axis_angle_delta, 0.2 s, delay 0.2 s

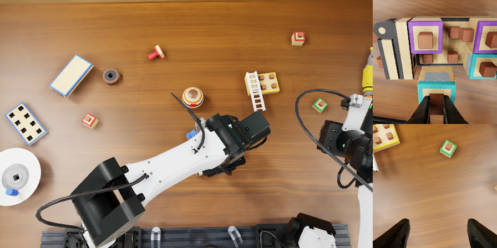R 233 -318 195, 49 -11 -87, -24 -97 -1, 53. L 183 -54 96, -2 -3 -100, 26 -97 3, 13. Camera 33 30 903, 31 0 -95, -2 -100 0

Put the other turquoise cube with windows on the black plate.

right position: 0.0 0.0 0.0; gripper: 5.4
left position: 0.1 0.5 -0.7; rotation: -0.87 0.00 -0.49 0.1; gripper: 0.0
